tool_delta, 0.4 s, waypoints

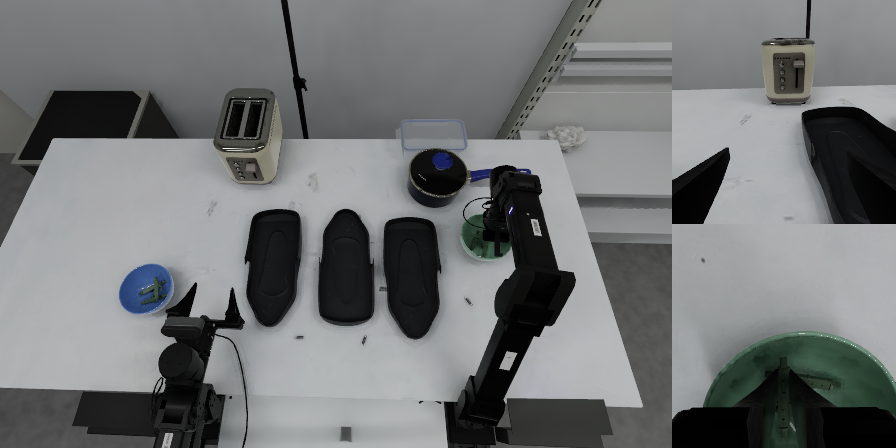R 387 878 389, 17 98 -4, -20 -1 -98, 9. L -308 799 226, 7 11 99, 100 -1 -7, 88. Camera 914, -3 90 44, 100 3 0

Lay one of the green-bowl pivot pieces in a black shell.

R501502439500499500491
